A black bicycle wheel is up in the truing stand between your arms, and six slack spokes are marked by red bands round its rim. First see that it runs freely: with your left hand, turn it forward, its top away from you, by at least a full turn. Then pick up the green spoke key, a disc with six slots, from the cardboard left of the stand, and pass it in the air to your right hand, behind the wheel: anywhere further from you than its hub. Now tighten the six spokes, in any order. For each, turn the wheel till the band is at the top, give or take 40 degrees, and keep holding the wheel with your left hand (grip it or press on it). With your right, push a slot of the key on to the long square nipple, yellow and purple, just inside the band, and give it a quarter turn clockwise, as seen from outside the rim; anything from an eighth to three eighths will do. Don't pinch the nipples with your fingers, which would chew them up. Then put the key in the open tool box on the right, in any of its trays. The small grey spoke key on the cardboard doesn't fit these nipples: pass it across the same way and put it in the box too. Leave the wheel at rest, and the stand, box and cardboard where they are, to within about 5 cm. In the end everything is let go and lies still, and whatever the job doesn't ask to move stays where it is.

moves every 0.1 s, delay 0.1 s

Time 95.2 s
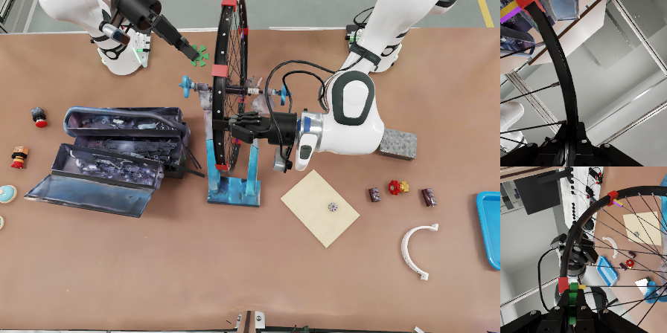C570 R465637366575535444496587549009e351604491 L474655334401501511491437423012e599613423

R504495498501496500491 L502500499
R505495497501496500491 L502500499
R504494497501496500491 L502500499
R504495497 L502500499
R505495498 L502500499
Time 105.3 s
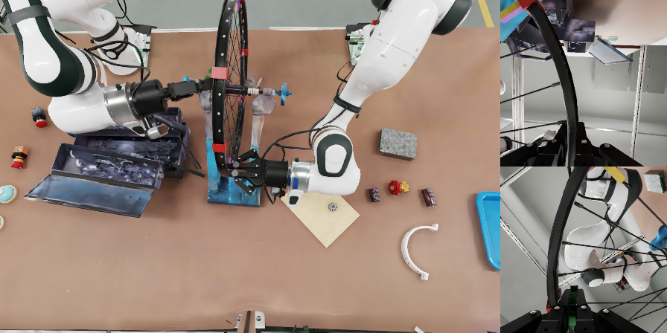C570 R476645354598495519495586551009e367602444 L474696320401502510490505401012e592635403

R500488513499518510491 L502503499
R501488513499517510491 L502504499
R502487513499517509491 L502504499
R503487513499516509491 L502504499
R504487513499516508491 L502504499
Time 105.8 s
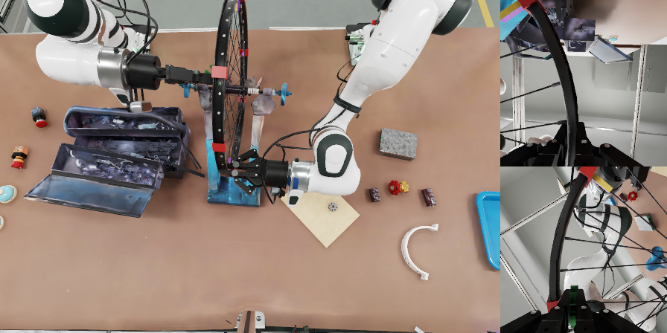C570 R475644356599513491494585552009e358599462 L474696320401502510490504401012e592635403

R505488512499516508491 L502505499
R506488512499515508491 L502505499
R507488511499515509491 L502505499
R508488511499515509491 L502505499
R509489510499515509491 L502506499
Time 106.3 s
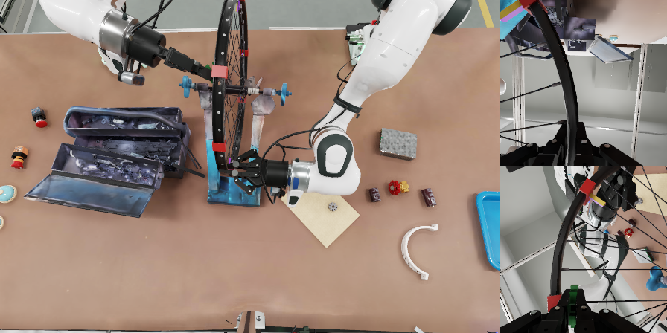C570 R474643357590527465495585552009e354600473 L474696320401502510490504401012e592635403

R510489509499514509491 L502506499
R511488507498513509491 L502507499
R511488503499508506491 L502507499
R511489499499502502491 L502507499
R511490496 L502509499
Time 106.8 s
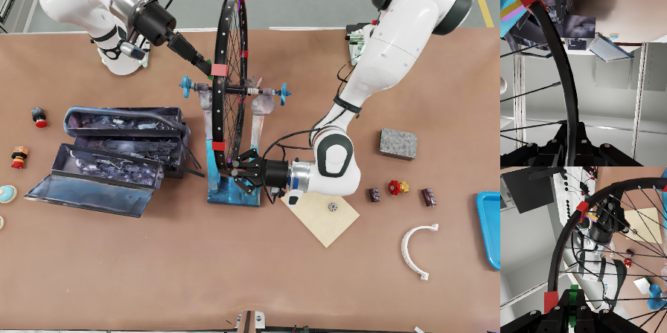C570 R473643360575537446496585552009e355600478 L473695320401501511489504401012e592635403

R510492494500496499491 L502510499
R499488499500496499491 L502510499
R488484504500496499491 L502510499
R477480510500496499491 L504510499
R468478516500496499491 L505509498
R474482515500495499491 L513509498500499499527
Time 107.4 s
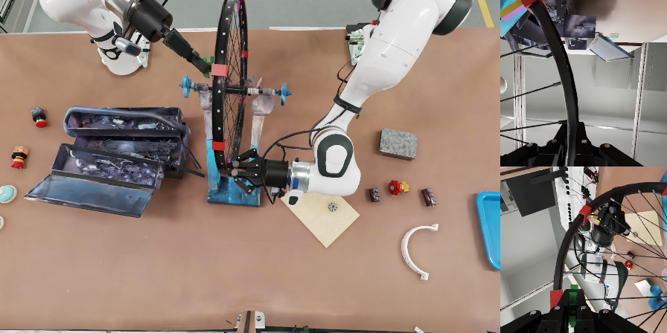C570 R470641360575537445496585552009e353601480 L473695320401501511489504401012e593635403

R483488511500495499491 L521509497500499499527
R492493506500495500491 L542508495500499499527
R499496500501496501491 L559507496500500499518
R503497497501496501491 L552485505491501501506
R504496496501496501491 L538463512482501501500
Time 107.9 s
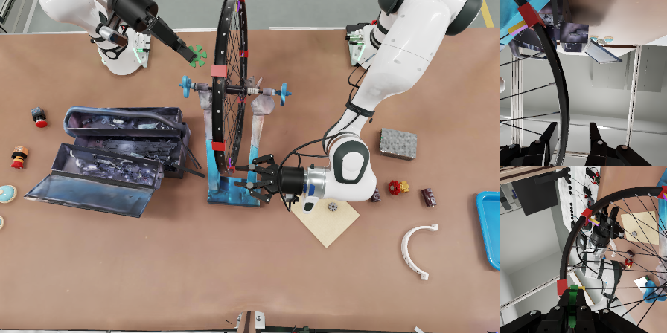C570 R464638365576536445496586551009e347603487 L486697315400501509491505401038e597633403

R503496496501497500491 L516432525468501502500
R502495496 L501409537457502502500
R503495497 L496399555450502503500
R504495498 L496400567447501503500
R504496499 L499412582446500503500
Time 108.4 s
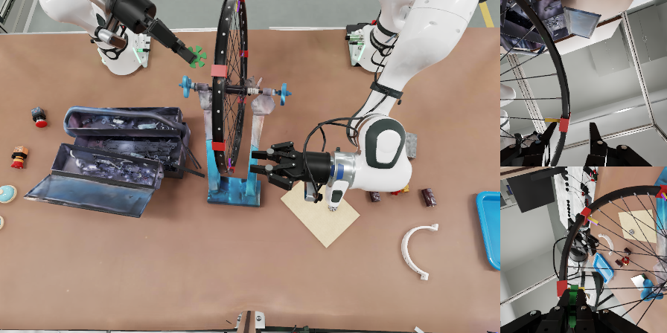C570 R464638364577537448495585552009e347603487 L495667319401499510491461408038e605619413

R503498499 L501424591446499502500
R502500498 L503438602447498503500
R502501498 L506448609447498503500
R502502498 L506465599455498503500
R502502498 L507477585463497504500
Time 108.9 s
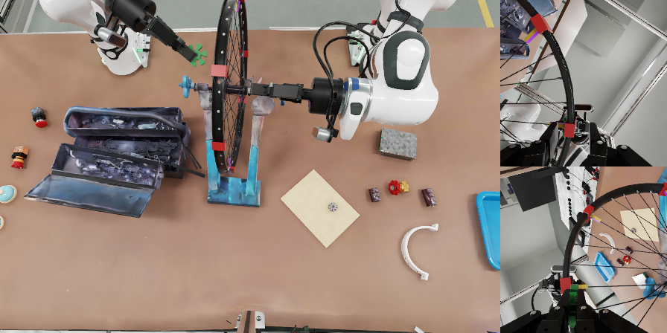C570 R464636364577536448495585552009e347603487 L496637349401501513493412454038e612601442

R502502499 L494491557476497503500
L480499534487497503500
L466503517494497503500
L457503509497498503500
L465503505497499502500
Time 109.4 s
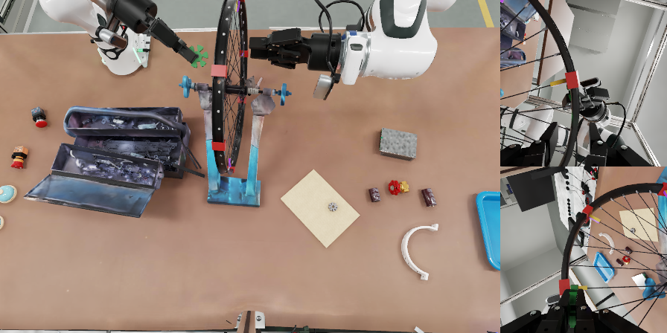C570 R464637364577537448495585552009e348603487 L494632367401503511494403476038e617597461

L474501500498499502500
L482498496498499503500
L486497495498499503500
L486497496498499503500
L487497497498499503500
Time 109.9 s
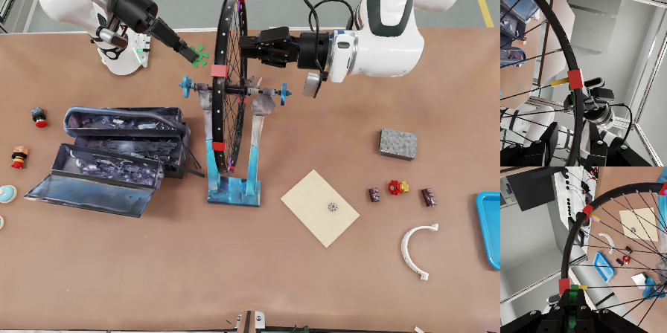C570 R465637364577537448495585552009e348603487 L489634369401504510494403477038e616597460

L488498498
L491499499
L495499499
hold
L502499499
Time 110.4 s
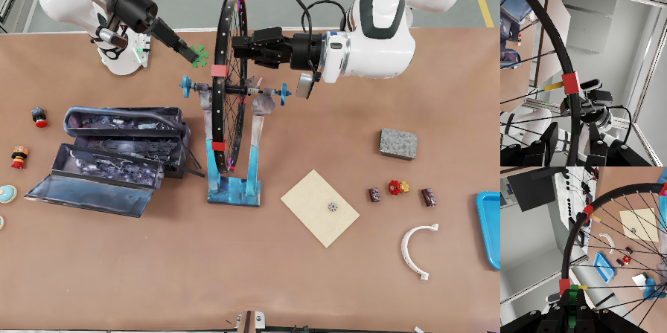C570 R465637364577537448495585552009e348603487 L485633368401502510496402479038e615598458

L503499500
L502499501
L501500502
L501500502
L501500502
L501500502
L501500502
R499491493496494506491 L528497497503499498500
R499481485492488512491 L554494492506497497500
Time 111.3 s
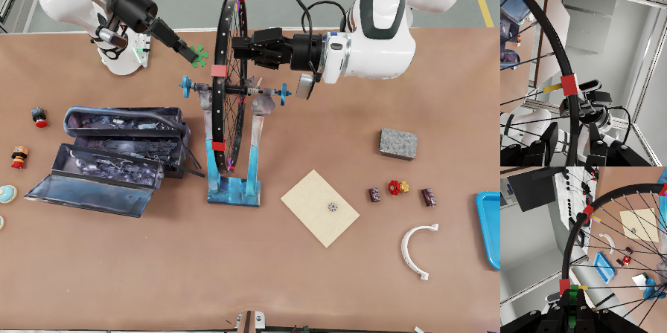C570 R465637364577537448494586551009e348603486 L486633367400501509497402479038e615598458

R500473478489483516491 L556487486516492490507
R498468472489482517491 L550481486526488484507
R499469469488481518491 L531475487532485479512
R502470468488481520491 L515472486534482477506
R504472467487480521491 L505471482535481477510
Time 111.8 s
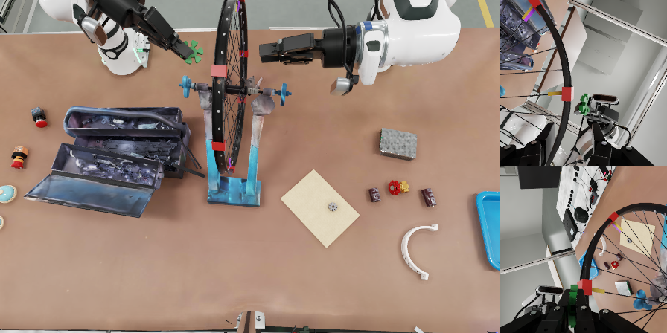C570 R464626358578545457468588535009e351602484 L500627359401515499488412453047e619597464

R506473465487479521491 L499472477535480477505
R510476463487479521491 L498476473534481478510
R509485470491485515491 L499484475526486484506
R512487469491485515491 L498485470526485484505
R523500470493486513491 L497486467530484482506
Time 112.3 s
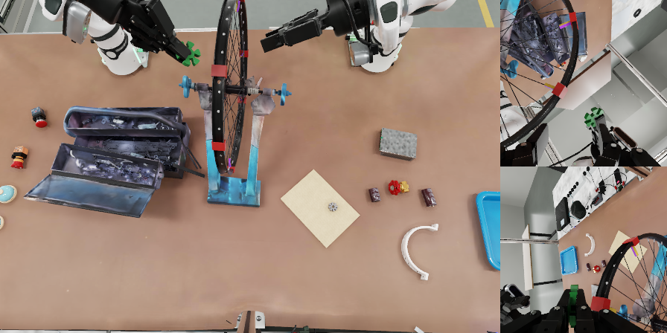C570 R466617348574557465443582512009e358600473 L501615354410542489483443420060e618597466

R533508470494487512491 L496483465535483479505
R543519471496491509491 L492479463537482478510
R550527473498494506491 L490480459537481478505
R538522481499496504491 L474503461530484483507
R523512487499497502491 L459526463523487487500
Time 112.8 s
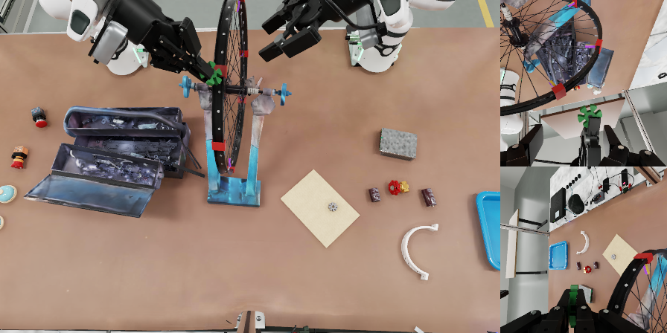C570 R478621340572563469434575501009e365599459 L500609348427568493494483402070e612599450

R509502493 L464530472515492493500
R502496497 L475522483509496496500
R500496499 L492508490505498497500
L505498493502497497500
L509495496501497497500
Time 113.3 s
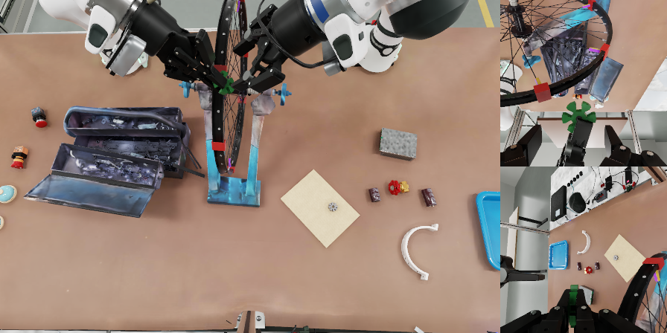C570 R482623337572563470434575500009e368600454 L488617340431572500499500400072e603607432

R500502500 L509497497501497496500
R500502500 L507500498501498497500
L504502498
L502503498
L500503498
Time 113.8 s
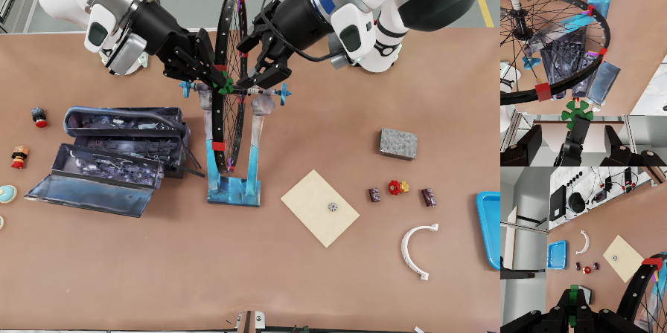C570 R482623337571563470433574499009e368600454 L490615340433574498502500400072e603607431

L499503498
L499502499
hold
hold
hold
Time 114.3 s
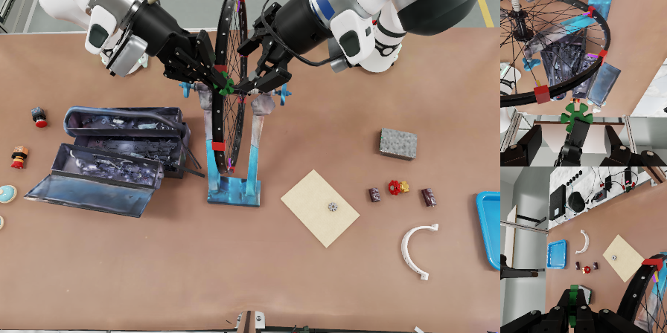C570 R482623337571564471433574499009e368600454 L490616339433575499502501400072e603607431

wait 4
L490509500
L480519500
L473527499
L469532499
L477525499
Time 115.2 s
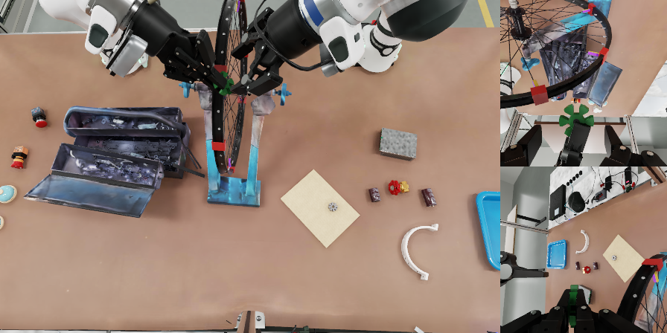C570 R482623337571564471433574499009e368600454 L486620339433574500501501400072e602608430

L486516500
L495507501
L499502501
hold
L500502502
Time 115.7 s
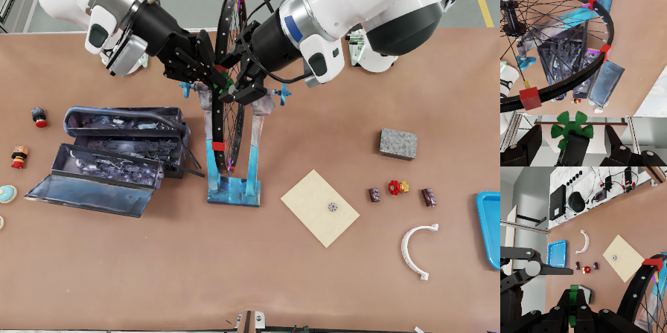C570 R482623337571564471433574499009e368600454 L481625339433574500501501400072e600609428

L501502503
L502503503
L504502502
L504501501
L503500500
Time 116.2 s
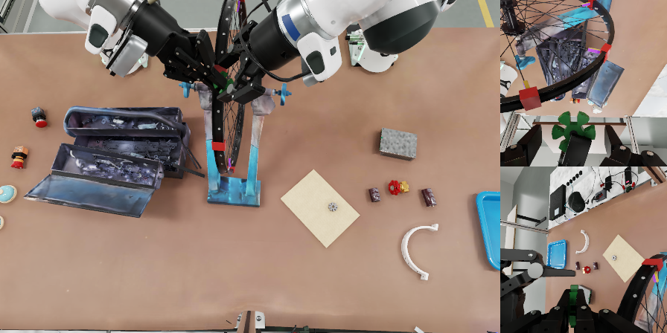C570 R482623337571564471433574499009e368600454 L481625339433574499502500400072e600609429

hold
hold
hold
hold
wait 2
L499500499501500501460
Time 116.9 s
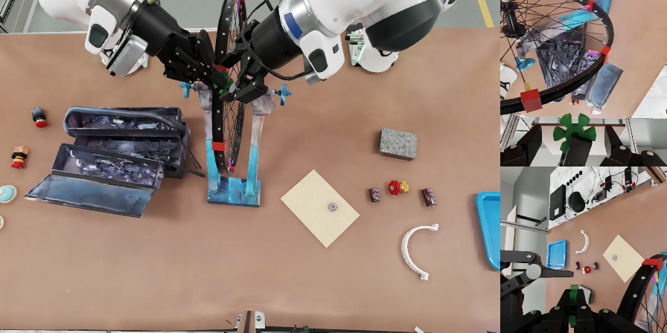C570 R482623337571564471433574499009e368600454 L482625339434575499502500400072e601608430

L499500499501500501460
L499499500501500501460
L498499500501500501460
L498499501501501501460
L498499501501501501460
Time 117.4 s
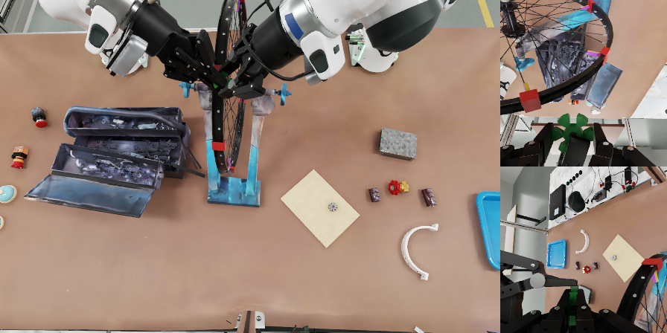C570 R482623337571564471433574499009e368600454 L482625339433575498503500400047e601608430

L498499501501501501460
L498499501
L498499501
L498499501
L498499501
R500500500500501500525 L498499501
R500500500500501500525 L498499501
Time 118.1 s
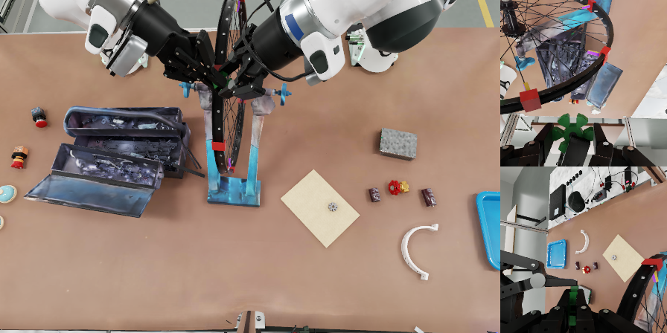C570 R482623337571564471433574499009e368600454 L482625339433574499503501400047e601608429

R500500501500501500525 L498499501
R500500501500501500516
hold
L502499498
L502499498
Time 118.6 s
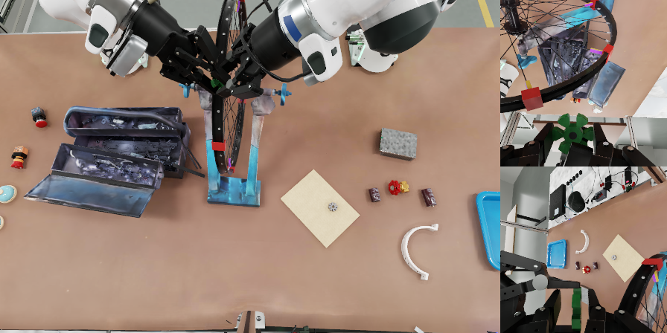C570 R482623337571564471433574499034e368600454 L481625340432574500502502400047e600609429

L502500498
L502500498
L502501498
R499501500 L502501498
R499501500 L502501499
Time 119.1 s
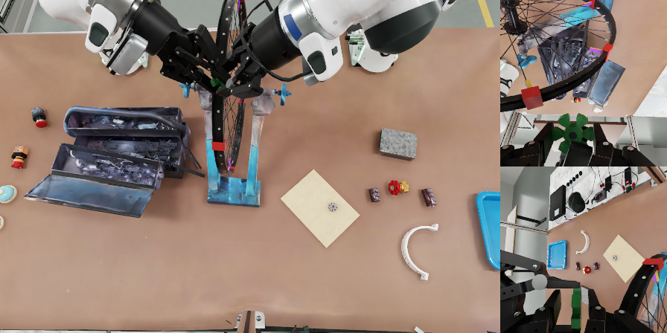C570 R482623337571564470433574499034e368600454 L481625340432574500502501400047e600609429

R498500502504495500500 L502501499
R497499503508490500500 L502501499
R496498504512485500500
R498493501514482498500
R504492497515480497500
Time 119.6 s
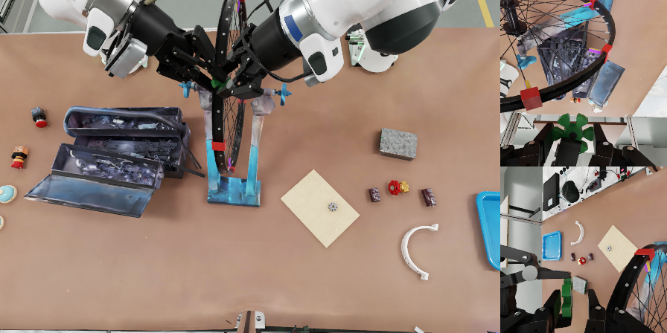C570 R480624340571568479431572501034e368600452 L481625339433574500502501400047e600609429

R511494494515479496500
R517498493515479495500
R521500492515479495500
R519498492511484495500
R515495491506488495500
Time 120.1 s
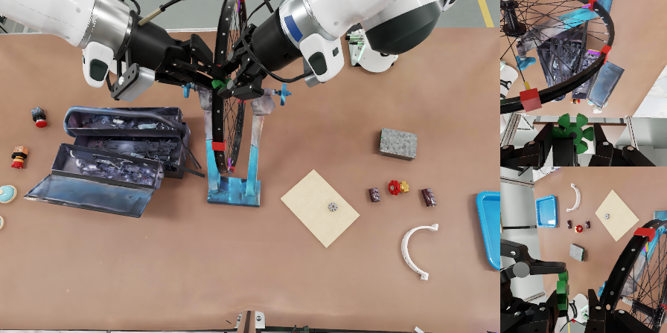C570 R480626342571570507430571502034e372604440 L481625339433574500502501400047e600609429

R511492493503492494500
R508489498501494494500
R506488501501494494500
R505489502501494495500
R503492499501495496500
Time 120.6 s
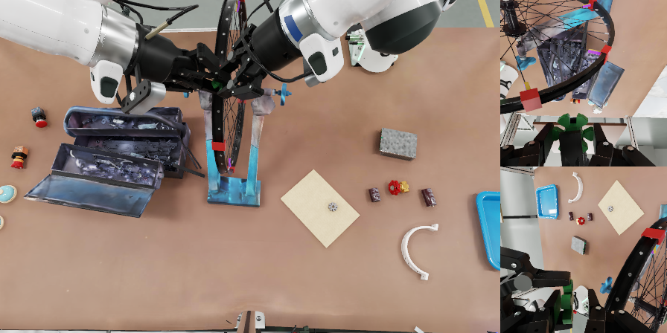C570 R483625340572568513431573500034e375607433 L481625339433574500502501400047e600609429

R503497496500497497500
R502500496
R502502498
hold
R500499502
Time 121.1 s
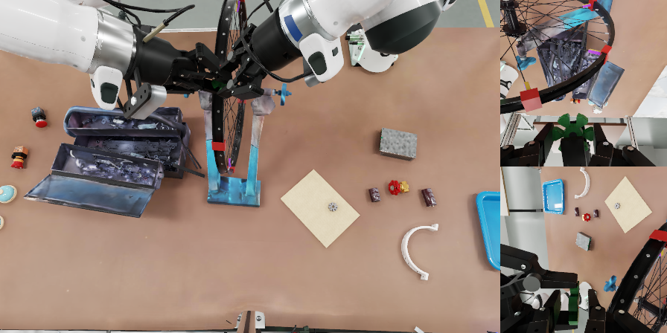C570 R483624339574566516434575498034e376608430 L481625339433574500502501400047e600609429

R500498502
R500499502
R500500502
R500501502
R500501502
R500501502
R499501502
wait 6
R499501501501501501466
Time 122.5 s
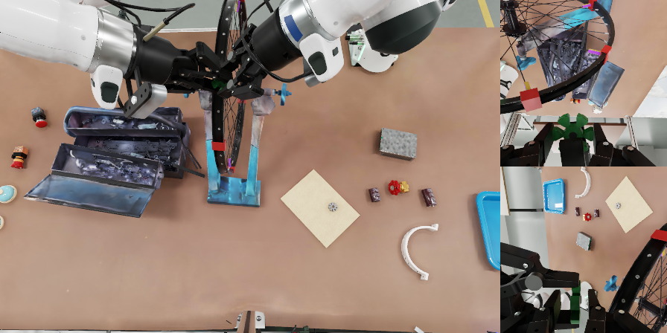C570 R484624340574566516434575498034e376608430 L481625339433574500502501400047e600609429

R499501501500501501466
R500501500500501500466
R500501500500501500481
R501500500500500500490
R501500499500500500490
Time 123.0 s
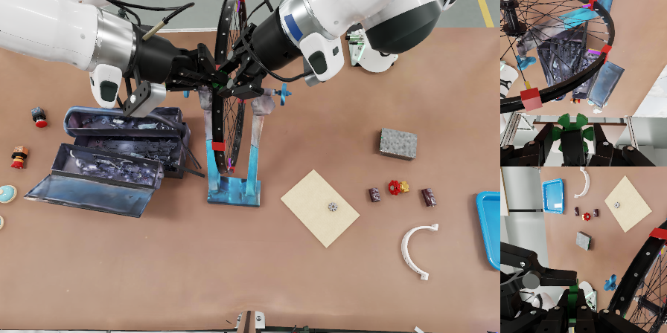C570 R483624340574566516434575498009e375608431 L481625339433574500502501400047e600609429

R501500499500500500491
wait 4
L500501500500499500525
L500501500500500500525
L500501500500500500525
L500501500500500500520
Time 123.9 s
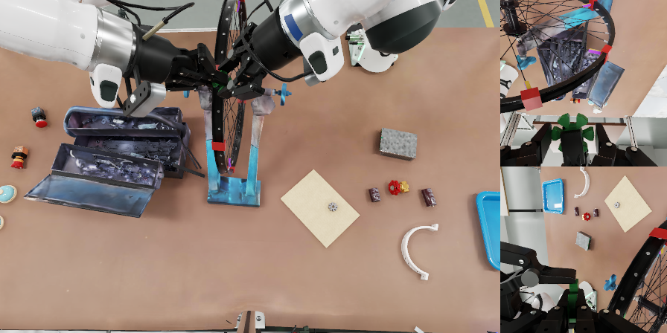C570 R483624340574566516434575498009e375608431 L481625339433574500502501400058e600609429

L500501500500500500508
hold
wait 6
R480489497503499497491 L524499506494503502500
R460478496506497494491 L547498512489505505500
R450488505514492486491 L552499525478511509488
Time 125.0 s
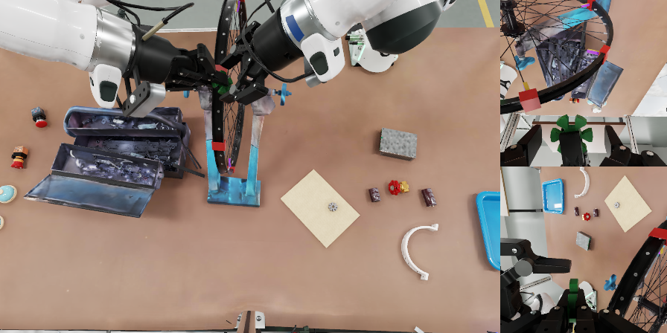C570 R482624340574565516434575499009e375608430 L483625339432573499501499400072e602607432

R448502514520488478491 L550502538470514511488
R454521521523485473491 L541507548464516512481
R461536526526484470491 L535511553462516513492
R469541528527484469491 L532512552461517514486
R473539529527485468491 L531510549461517514493
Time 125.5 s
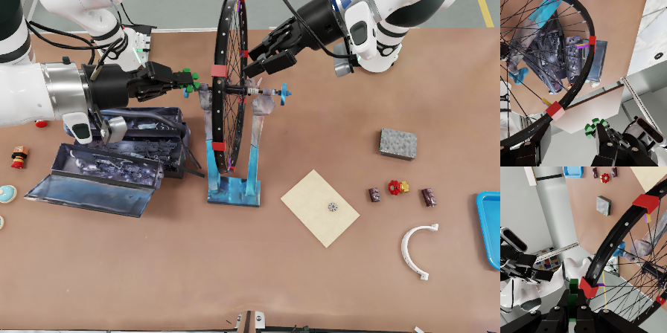C570 R465628344583536542454588514009e368609426 L495624350418557489484459410053e613598457

R484535524527486468491 L526507547460518515489
R493532519527486467491 L521503548460518516495
R511530511527486467491 L515501548460519517492
R524529504527485466491 L512500549460520517500
R520517500519490474491 L509500551461521517500
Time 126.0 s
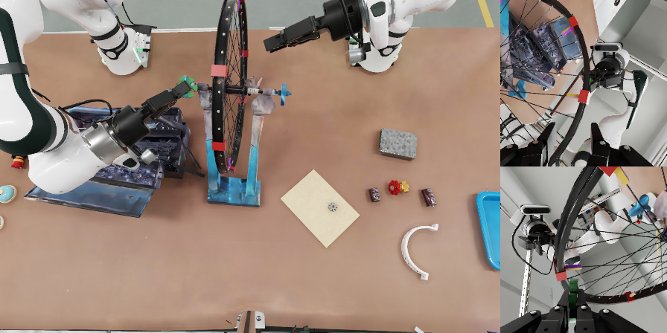C570 R462644351578487561482589542009e367617414 L504629365407533485479418447040e622598478

R510506497510494483491 L506498552461522518500
R500493495503497490491 L504496552461522519500
R494482496498499494491 L503495552461522519500
R494479498497500496491 L490492545467518517500
R495482500498500496491 L477489538473515515500
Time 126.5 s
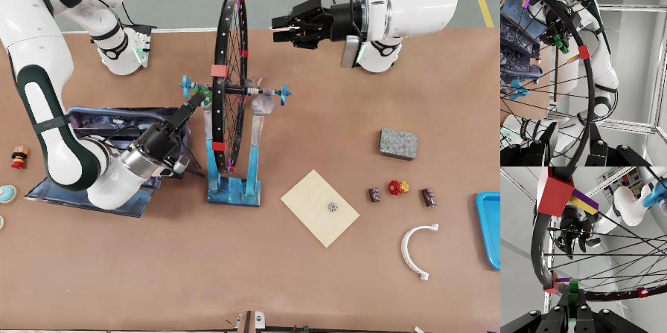C570 R467651351570466563492584554009e370628403 L507635382401512500488401497038e629599484

R495488500 L462485527483510511500
R496494501 L453483518491507508500
R498499500 L460484508496504506500
L469485500497503504500
R500502501 L478485494498502504500
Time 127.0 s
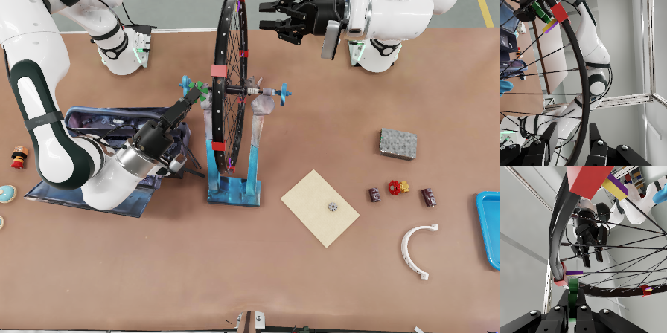C570 R466647351569466564495585552009e370627403 L499636393400505509497401514038e629599483

R500502501 L483484493498501504500
R500502501 L484484494498501504500
L485483494498501504500
L486486495498501503500
L489490496
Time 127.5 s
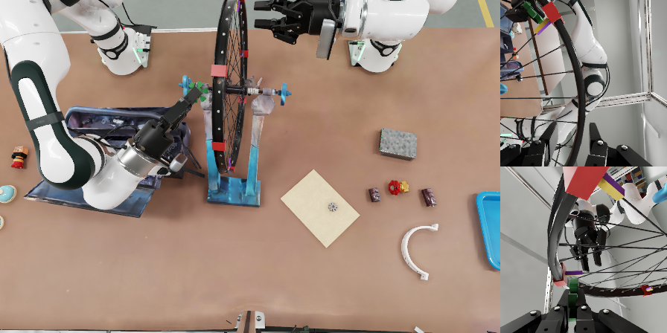C570 R466647351569465563495585553009e370627403 L496634392400503509499401516038e627599481

L494495497
L498498498
hold
L503499501
L503499502
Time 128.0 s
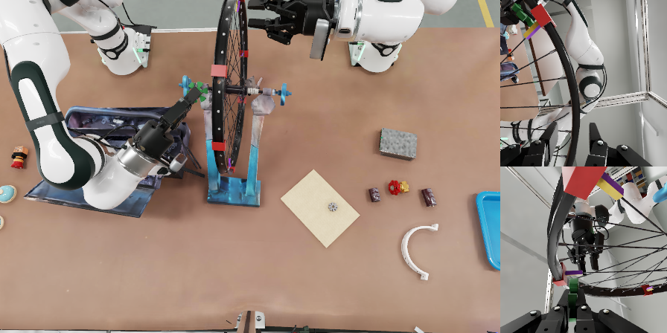C570 R466647351569465563495585553009e370627403 L493632390400502510500401517038e626598478

L503499502
L491499503
L479500504
L470500505
L464502504
L462503502
L461503500
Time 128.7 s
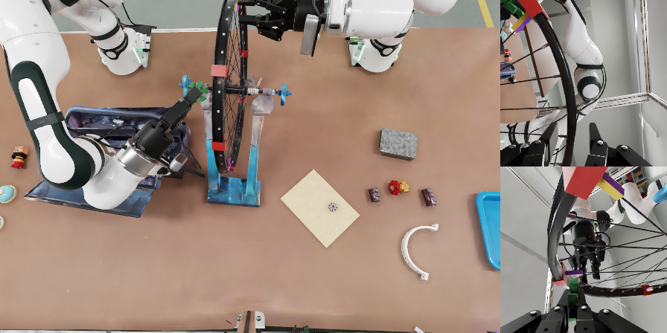C570 R466647351569465563495585553009e370627403 L487631393400501509500401517038e625598476

L471503498
L481502497
L491502497500501500462
L498501497500500500462
L501499488505500500462
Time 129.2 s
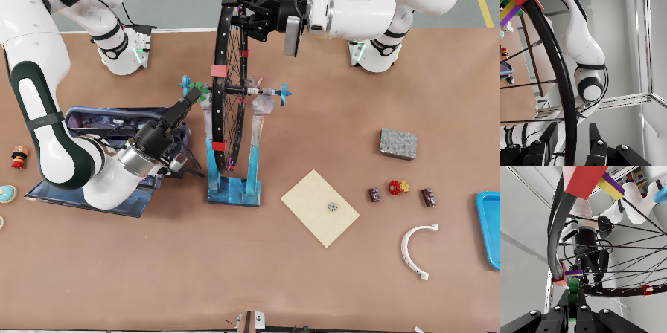C570 R466647351569465563495585553009e370627403 L479632393400501510500401516031e621597471

L503498479509500499476
L501497458519500498489
L499497441527501497489
L498502428533501496488
L497508423535502497490
